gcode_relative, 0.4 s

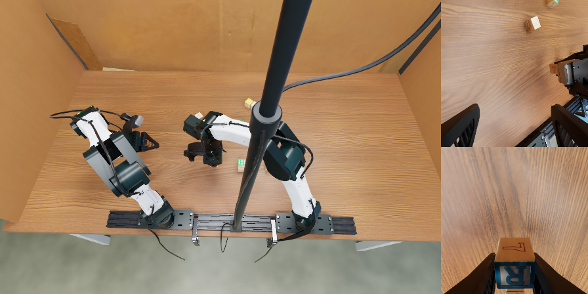R 219 82 70, -1 -2 -100, 100 1 -1, 29. L 227 310 163, 25 -62 -75, -20 -78 59, 66. Camera -196 30 930, 49 3 -87, 3 -100 -1

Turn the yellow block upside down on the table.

T1 G91 G1 X-0.9 Y-0.9 Z-7.9 A0.0 B0.0 C0.0 S0.0
T2 G91 G1 X0.0 Y0.0 Z0.0 A0.0 B0.0 C0.0 S66.0
